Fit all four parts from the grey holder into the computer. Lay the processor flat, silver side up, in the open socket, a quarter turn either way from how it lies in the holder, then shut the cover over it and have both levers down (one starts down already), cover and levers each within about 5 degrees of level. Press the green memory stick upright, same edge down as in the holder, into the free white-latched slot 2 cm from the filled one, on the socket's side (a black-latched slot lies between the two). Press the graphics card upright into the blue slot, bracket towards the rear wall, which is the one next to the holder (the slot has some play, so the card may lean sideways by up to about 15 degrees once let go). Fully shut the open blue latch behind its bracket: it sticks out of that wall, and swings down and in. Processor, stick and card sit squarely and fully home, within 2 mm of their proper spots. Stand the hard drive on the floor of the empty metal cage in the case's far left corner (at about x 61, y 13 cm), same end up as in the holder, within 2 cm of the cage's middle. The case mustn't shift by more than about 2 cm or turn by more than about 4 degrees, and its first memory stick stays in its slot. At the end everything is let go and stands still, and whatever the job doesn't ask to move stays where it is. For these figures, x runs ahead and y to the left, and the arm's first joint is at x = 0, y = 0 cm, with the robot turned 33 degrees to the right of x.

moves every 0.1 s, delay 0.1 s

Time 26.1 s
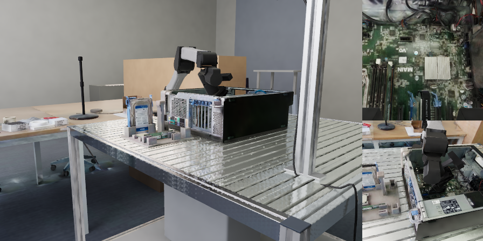C511 R537553563544585529561496421029

R509491505500500497500
R511489507500499496500
R510489507501500496500
R509479506498500494500
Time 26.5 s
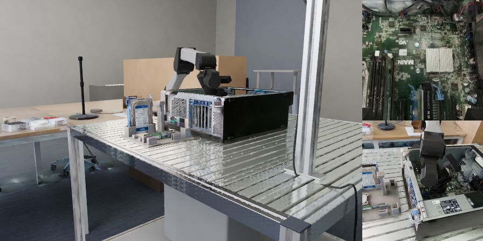C511 R536555562543586529561496420031

R508469505495500493500
R505453503491501491500
R502441502489503489500
R494439500493510489500
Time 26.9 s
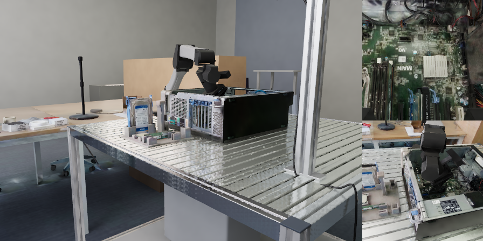C511 R538547563548584525560489421031

R488443499498517490500
R481457496505523491500
R478466495508526493500
R479471495510526493500
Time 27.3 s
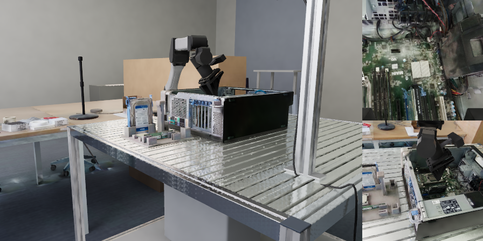C511 R534532562559580514545482413031

R480470495510526493500
R480468493510525493500
R479468492509525492500
R478471491510525492500
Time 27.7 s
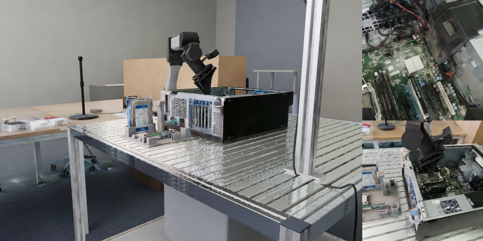C511 R527527560565576507521491403031

R478477492511525492500
R478478491511525492500
R478481492513525492500
R478481490512524491500
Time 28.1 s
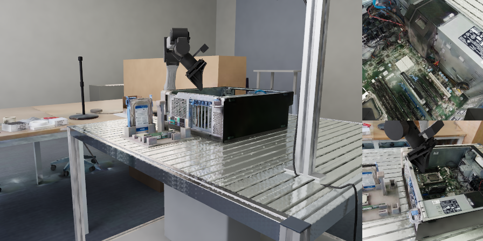C511 R520522557570571498495502400031

R478483490513524491500
R477491490515523491500
R477495489516523491500
R478503488518523490500
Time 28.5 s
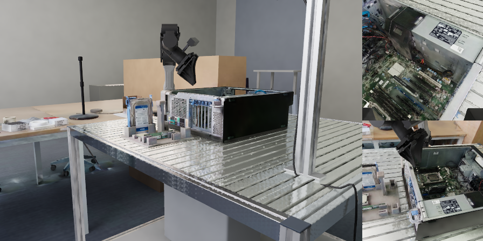C511 R512516554574567487472513405031

R479509488519521491500
R485509490515516493500
R490511491512512494500
R493511493510509495500
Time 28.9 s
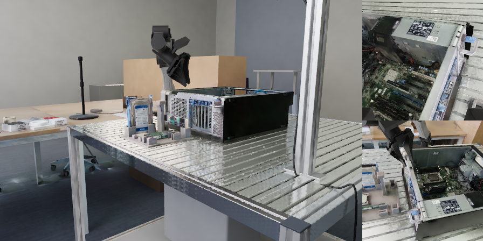C511 R506517551575564482455528415031

R493512491508508496500
R492514491507507496500
R491513491506506497500
R492512493506506497500
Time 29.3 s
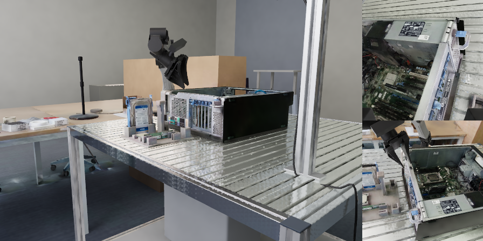C511 R504519550576562480450534420031

R492514492507505497500
R492514492507505497500
R494512494506504498500
R496509497504503498500
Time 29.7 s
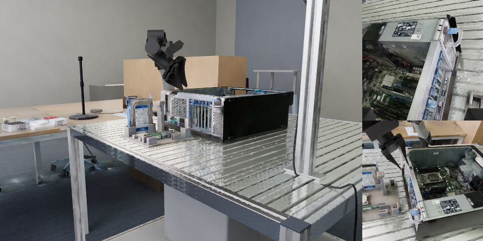C511 R502521548576562479448539424031

R497505498503502499500
R497505498502502499500
R497505498
R497505499
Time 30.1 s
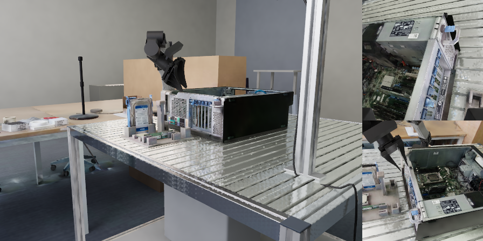C511 R502522548576562479447540425031

R497505500
R498505500
R499505500
R500504500
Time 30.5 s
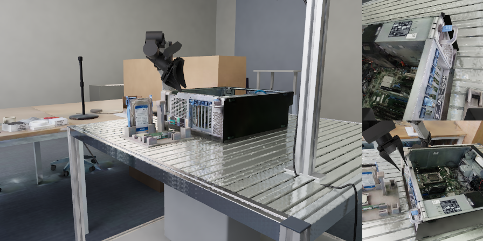C511 R501522547576562479446541426031

R500503500
R500503500
R500503499
R500502500
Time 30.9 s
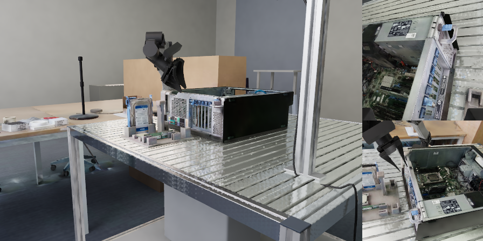C511 R501522547576561479446541426031

hold
hold
hold
R510505494500499500468
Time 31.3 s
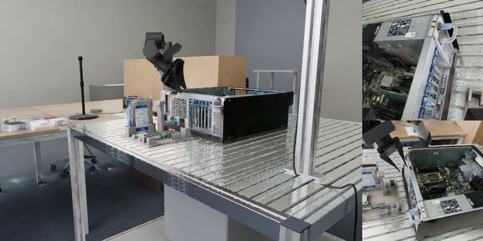C511 R501523547576562479446541426031

R520510488500499500468
R524514485500499500483
R529512488
R524509495
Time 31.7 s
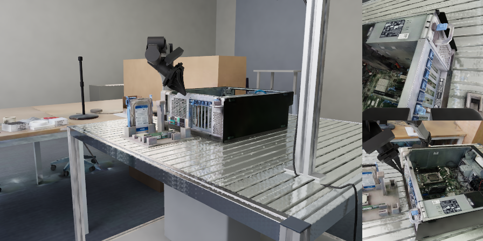C511 R505528544577561479447542427000

R516508500
R509509506
R506500505
R506493505497500502500
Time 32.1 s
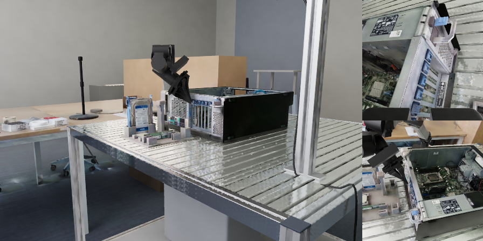C511 R509536542577561482447545428000

R507487505496500502500
R508482505494500502500
R510480506494499502500
R509478506495499502500
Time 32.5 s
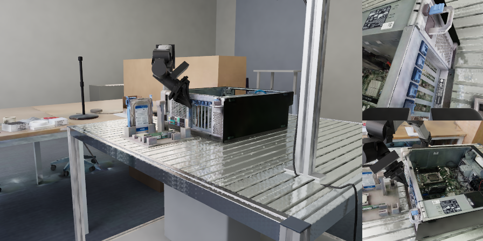C511 R510540543577561482447546429000

R508478504495499502500
R503478501494500502500
R499477500494500502500
R497473495494500502500
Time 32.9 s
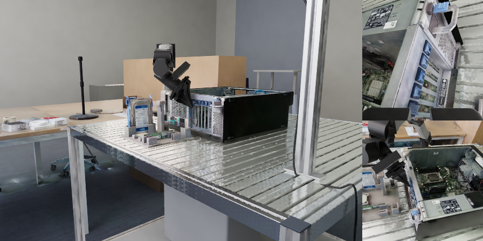C511 R511541544577561482447547429000

R494470489494500503500
R503471483493499502500
R512483481494498501500
R514499490497498501500
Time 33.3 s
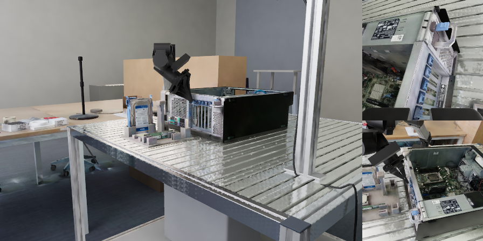C511 R510533541576561480446543427000

R514505498
R515504503
R513501508
R510491507
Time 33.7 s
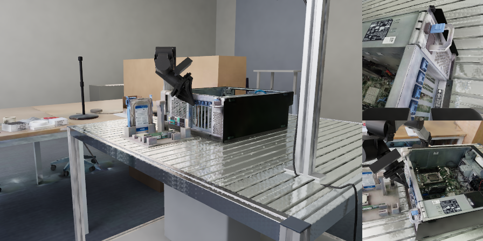C511 R513539539577561481447544428000

R508481506496500501500
R504474502494500501500
R502471501494500501500
R495468498494500501500
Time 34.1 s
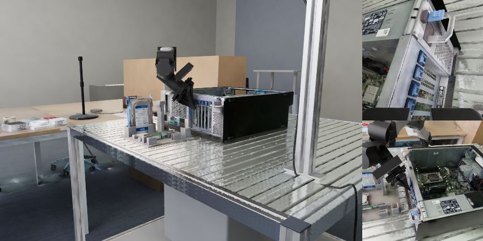C511 R513542540577562482447546429000

R489463495494500502500
R482457501492499501500
R476461508492499499500
R474461517493498499500
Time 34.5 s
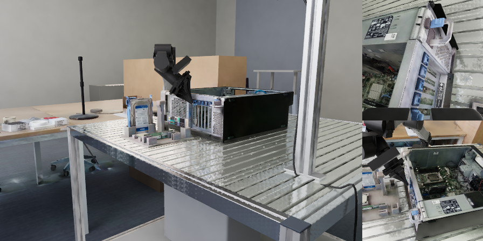C511 R509535541575563482445546430000

R471453521492498500500
R482455514490497501500
R493461504487497501500
R500468499487497501500
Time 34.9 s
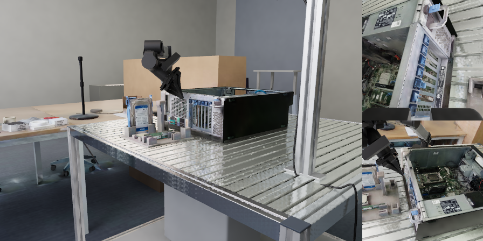C511 R500531547576563484445550433000

R503472501490497501500
R503474501491497501500
R503475501491498501500
R503477500492498501500
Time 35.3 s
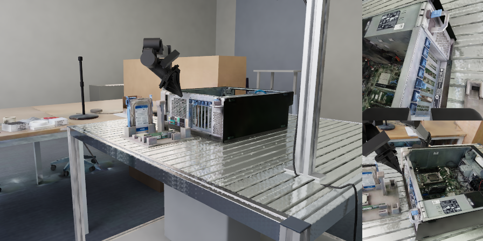C511 R500528547576562482445547431000

R503483501494499500500
R503493501
R502502501
R502508502
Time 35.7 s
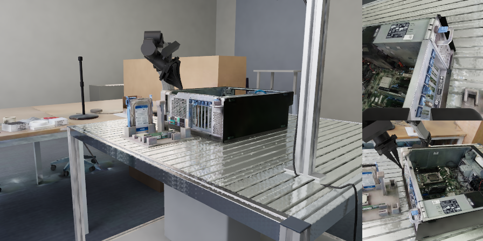C511 R500521546576561477446540426000

R502508501
R501506500
R500503499
R499503500
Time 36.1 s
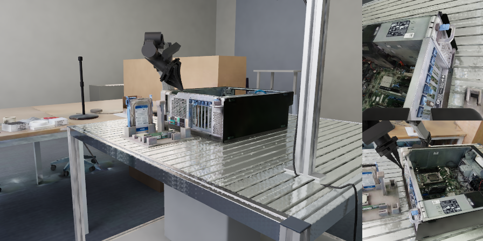C511 R501523547576561479446542427000

R499502500
hold
hold
hold
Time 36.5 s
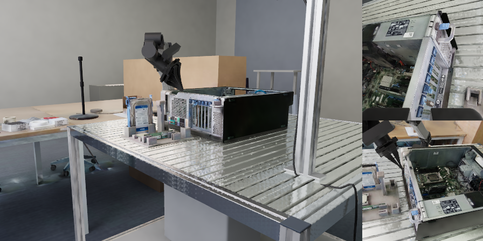C511 R501523547576561479446542427000

R509503493
R519506486499500500500
R527509480498500499500
R529514479
R524522483504502499500
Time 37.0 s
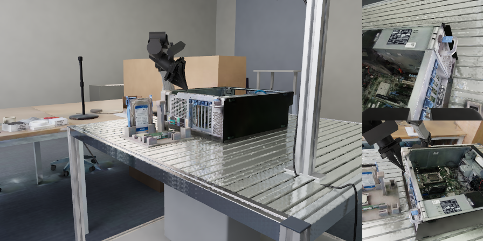C511 R507522543577560477448537423000

R519525486504503499500
R511526493505503500500
R507526502508503500500
R503518503505503501500
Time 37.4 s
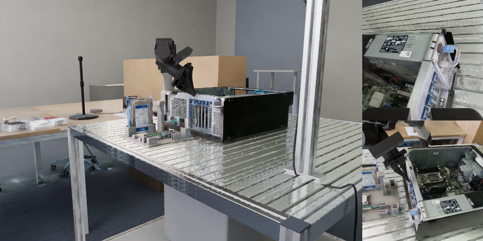C511 R513529538578558477449538423000

R502512504503503501500
R502504505502502501500
R502499504
R503497503
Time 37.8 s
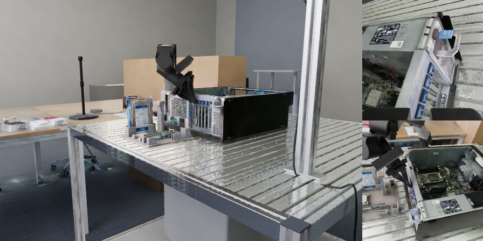C511 R514536539578559479448541425000

R504497504
R503496505
R503495505
R501495503
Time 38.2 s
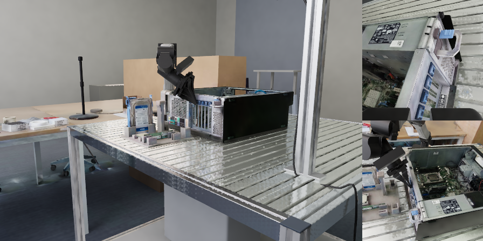C511 R515536539578559478448540425000

R498494502501502501500
R491489500
R484484498
R476476503500502502500
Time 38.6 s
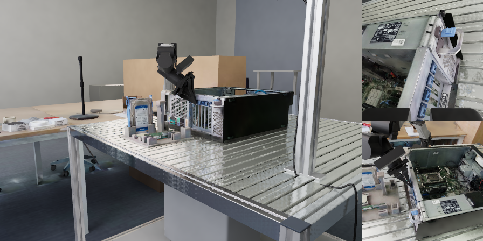C511 R514535541577560479447541426000

R471475507499500501500
R468477513500500501500
R465476513498499501500
R475485506
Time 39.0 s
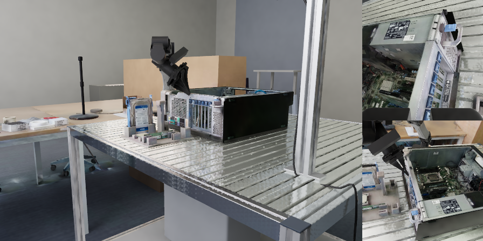C511 R507526547576562481446544428000

R486492497495499500500
R494501495
R497502496
R497502497
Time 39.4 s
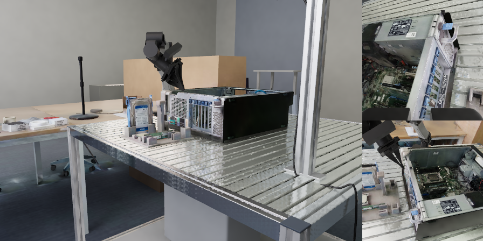C511 R502523548576562480446542427000

R497502497
R498503497
R499504498
R499506499
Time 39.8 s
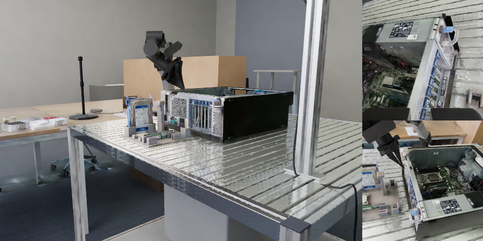C511 R502521547576561479447541426000

R499505499
R499504500
R499503500
hold
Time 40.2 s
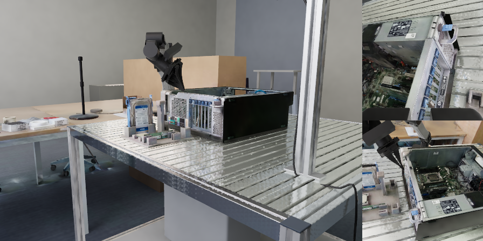C511 R502523547576561480447542426000

hold
R501492504502503501540
R502484508504506502540
R506482510507513504537
R509480512508519507515
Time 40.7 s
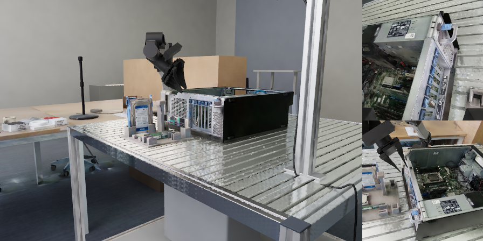C511 R502523547576562479445543429038

R513477513509523509500
R519475514510524510500
R522478511510525510500
R520484508510527511500
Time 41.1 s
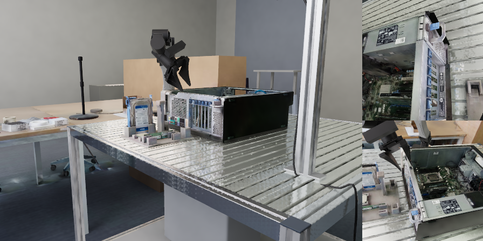C511 R506520548566569471430543443046

R518488506509529511500
R517488504508530511500
R517487505507530511500
R517486504505530510500
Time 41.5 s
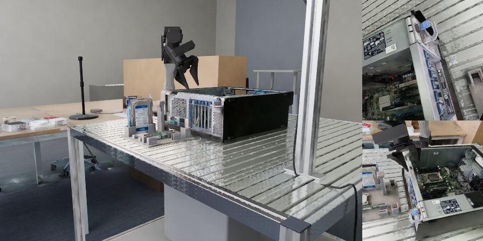C511 R513520549550579466415539466046

R516484503502531510500
R516482503500531510500
R516481503498531509500
R516481504497531509500
